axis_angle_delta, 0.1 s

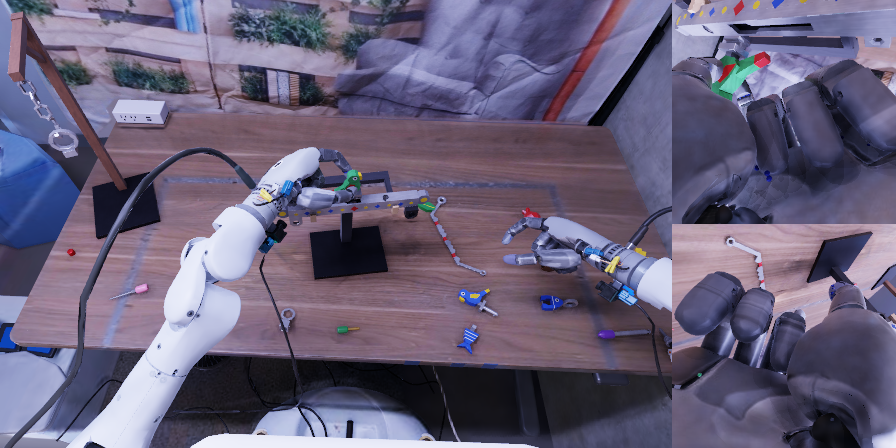R 484 -290 184, -3 75 -66, -95 17 24, 38, tips -52 -140 241, -48 -186 240, -19 -135 143, 4 -133 146, 21 -137 140. L 531 10 298, 18 -69 -70, 97 23 2, 11, tips -75 156 213, -77 177 215, -35 141 113, -14 141 110, 7 145 107. Camera 30 10 881, 58 4 -81, 6 -100 0

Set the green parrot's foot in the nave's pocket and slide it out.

right position: 0.0 0.0 0.0; gripper: 4.0; thumb: 0.0 0.0 0.0; index: 0.0 0.0 0.0
left position: 0.0 0.1 -0.2; rotation: 0.69 -0.72 -0.05 0.8; gripper: 0.0; thumb: 0.0 0.0 0.0; index: 0.0 0.1 0.0
